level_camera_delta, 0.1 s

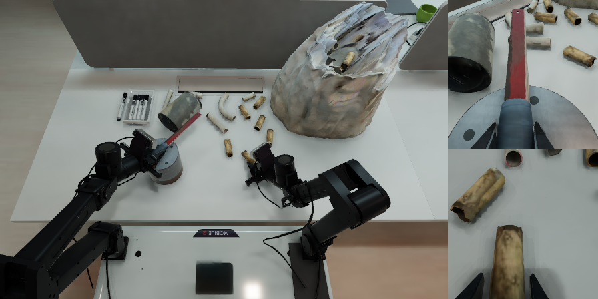R 117 860 455, -50 51 70, 81 0 58, 33. L -200 745 433, 56 43 70, 78 2 -63, 26. Camera 879, 1 86 51, 100 -1 0

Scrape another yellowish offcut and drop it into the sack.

R500501499500500500496 L500506497497501500474
